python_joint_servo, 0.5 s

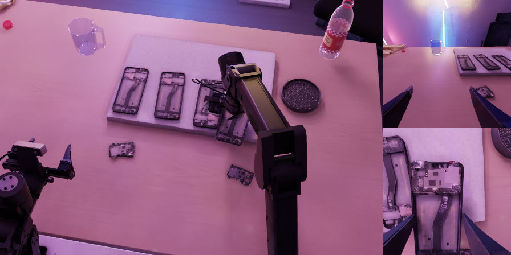R joints 23 125 109 -56 10 28, 459 -142 65, 28 -3 -96, -13 -99 0, 74. L joints 3 0 -1 -3 2 1, 247 301 132, 99 0 -12, 0 -100 -2, 88. Camera -227 -137 1066, 53 9 -84, 17 -99 0
right.servo_j([0.393, 2.174, 1.894, -0.986, 0.172, 0.487])
right.gripper.move(0.074)
left.servo_j([0.047, 0.007, -0.015, -0.060, 0.031, 0.023])
left.gripper.move(0.088)

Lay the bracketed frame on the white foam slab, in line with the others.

right.servo_j([0.263, 2.381, 2.192, -1.060, 0.105, 0.266])
right.gripper.move(0.062)
